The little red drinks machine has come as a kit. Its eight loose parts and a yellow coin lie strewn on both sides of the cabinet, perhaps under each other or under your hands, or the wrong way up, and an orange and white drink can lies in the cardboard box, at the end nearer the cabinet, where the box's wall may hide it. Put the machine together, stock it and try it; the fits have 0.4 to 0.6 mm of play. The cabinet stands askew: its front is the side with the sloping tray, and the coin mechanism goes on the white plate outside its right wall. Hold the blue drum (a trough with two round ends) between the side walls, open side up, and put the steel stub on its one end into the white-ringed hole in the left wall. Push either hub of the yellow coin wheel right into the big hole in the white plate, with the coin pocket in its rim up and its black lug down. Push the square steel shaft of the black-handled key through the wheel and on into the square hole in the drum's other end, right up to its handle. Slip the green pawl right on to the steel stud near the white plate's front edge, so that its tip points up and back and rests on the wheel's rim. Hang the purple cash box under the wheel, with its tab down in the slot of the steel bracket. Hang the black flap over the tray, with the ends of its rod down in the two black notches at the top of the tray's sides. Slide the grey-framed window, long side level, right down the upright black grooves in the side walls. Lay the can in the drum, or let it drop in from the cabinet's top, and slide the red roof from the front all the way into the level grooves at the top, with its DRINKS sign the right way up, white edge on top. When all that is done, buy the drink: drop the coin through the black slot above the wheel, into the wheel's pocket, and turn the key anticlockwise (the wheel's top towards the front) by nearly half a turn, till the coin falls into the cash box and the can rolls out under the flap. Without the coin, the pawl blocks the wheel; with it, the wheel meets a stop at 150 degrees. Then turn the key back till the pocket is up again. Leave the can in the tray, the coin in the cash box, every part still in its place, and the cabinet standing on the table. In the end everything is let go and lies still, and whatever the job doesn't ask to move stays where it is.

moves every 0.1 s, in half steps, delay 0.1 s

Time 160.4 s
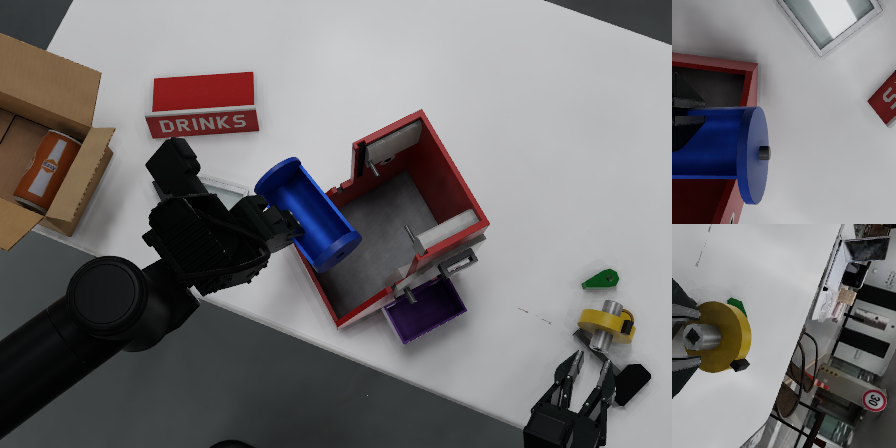C575 R585759273547524585585461464030e590678195 L490738309542586530568448552006e405682237

L531504458500524502495
L515502479500512502495
L517506493500508502495
L522510498500508502495
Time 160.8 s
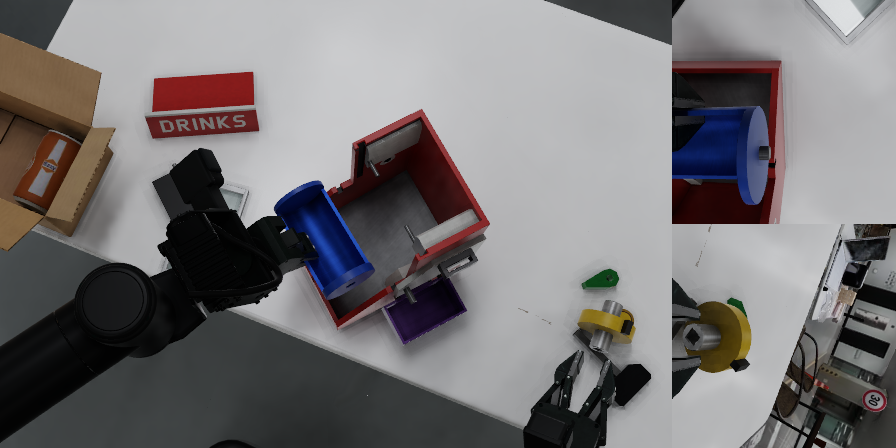C575 R585759273547524585585461464030e590678195 L494739304544586525575450543006e405682238

L524510498500506500495
L522508498
L514506498500504500495
L512506500
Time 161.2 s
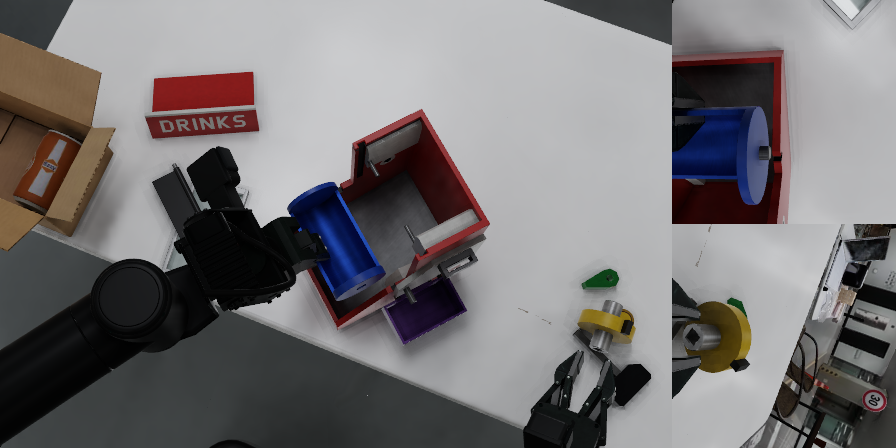C575 R585759273547524585585461464030e590678195 L498740304544586524576450541006e408683239

L513506504
L515506503
L517508503
L512506500
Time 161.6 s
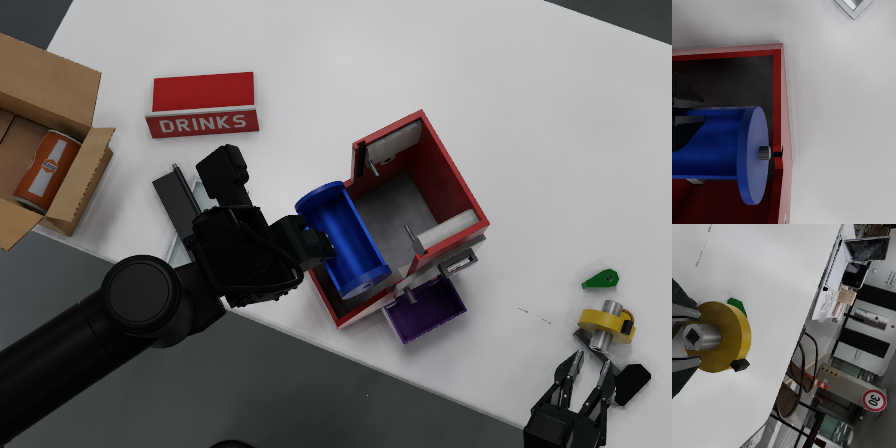C575 R585759273547524585585461464030e590678195 L500742305544587524577450540006e410683241

L508502499
L504500497
hold
L504502497
L504502497
hold
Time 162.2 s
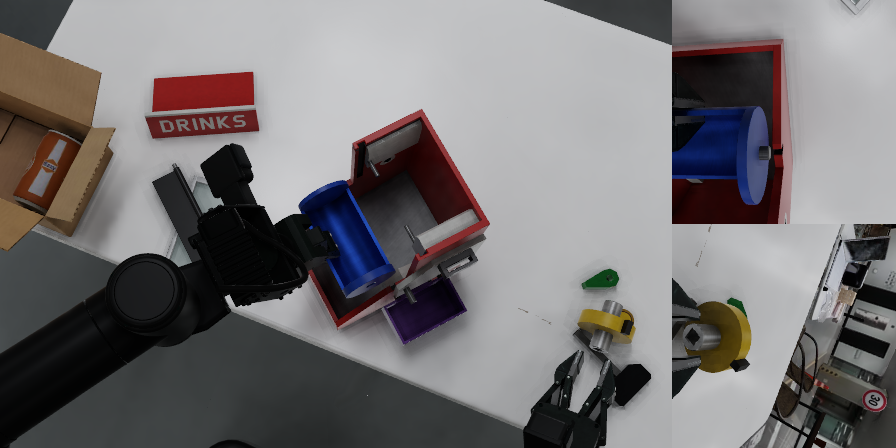C575 R585759273547524585585461464030e590678195 L500742306544587524577450540006e410684241

hold
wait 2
L509500503
L517502505
L524502510
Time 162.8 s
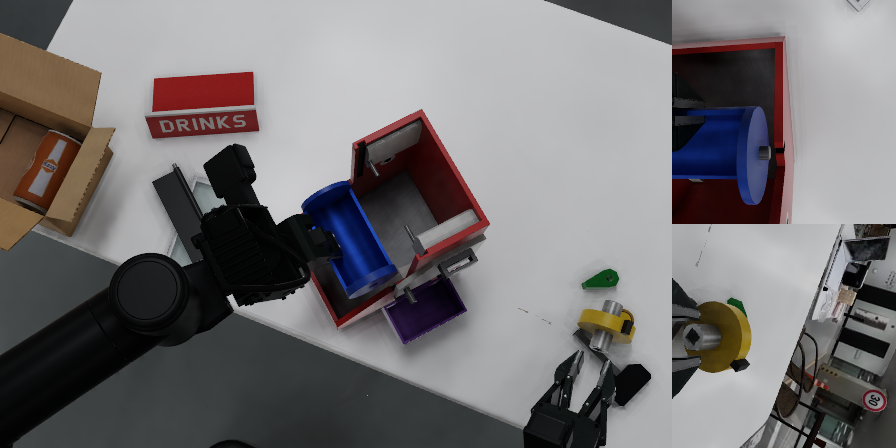C575 R585759273547524585585461464030e590678195 L502742306545586523576450540006e412684242

L528502511
L531500513
L531500513500498500495
L529500515
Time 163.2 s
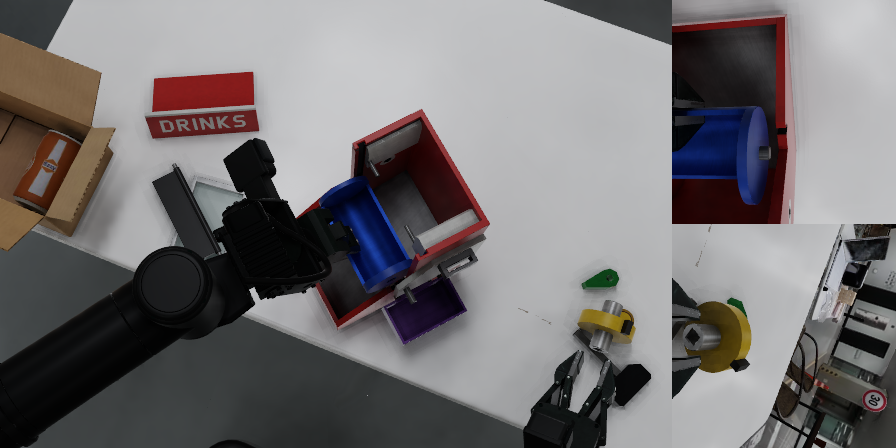C575 R585759273547524585585461464030e590678195 L508743308544586523576450541006e417686244

L529500515
L529498517
L529498517
L529498517
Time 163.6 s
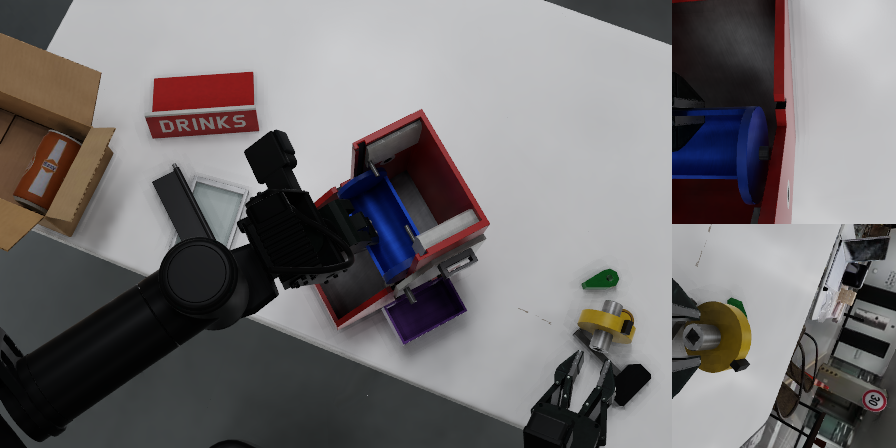C575 R585759273547524585585461464030e590678195 L514743311544586524576450541006e423687246

L528500517
L518500511
L516498509
L516500509
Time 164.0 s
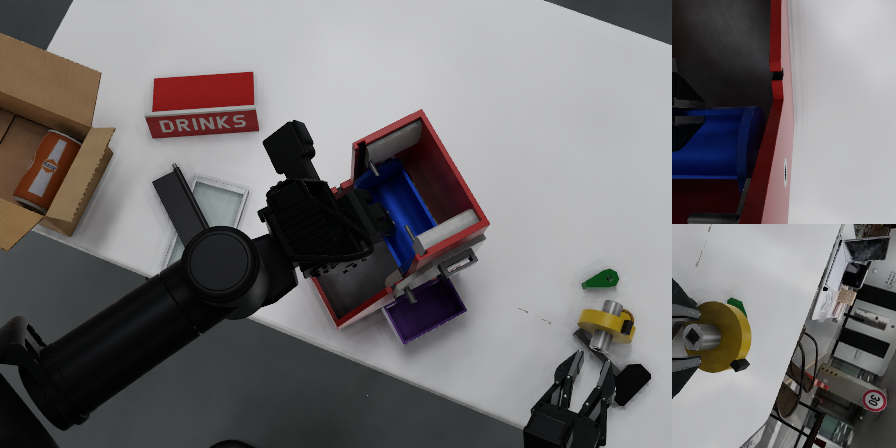C575 R585759273547524585585461464030e590678195 L518743313544586524576450541006e428687249

L516498509
L509500506
L507500507
L510500508
